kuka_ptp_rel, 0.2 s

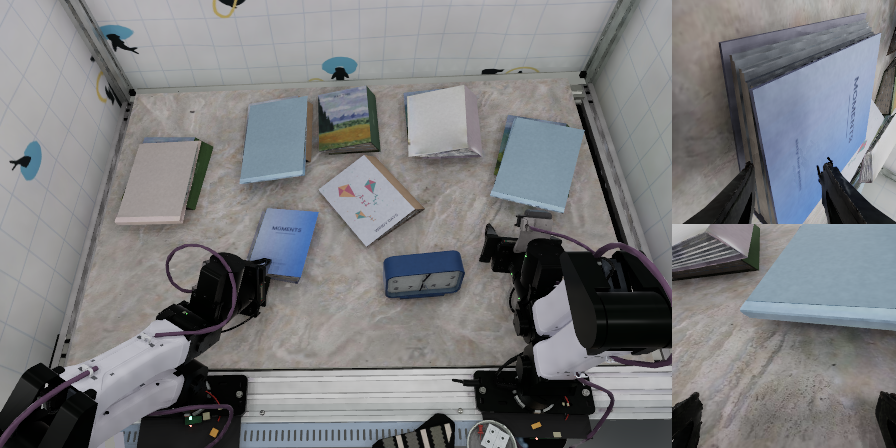R joints 1 88 0 64 2 6, 302 -313 42, 92 -4 -40, -8 -99 -8, 92. L joints -31 53 7 6 -4 -105, 230 181 41, 70 -33 -63, 65 -9 76, 36. Camera -172 -7 943, 49 5 -87, 0 -100 -5

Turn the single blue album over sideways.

L: PTP_REL {A1 0.31, A2 4.95, A3 -0.26, A4 4.53, A5 0.38, A6 0.13}
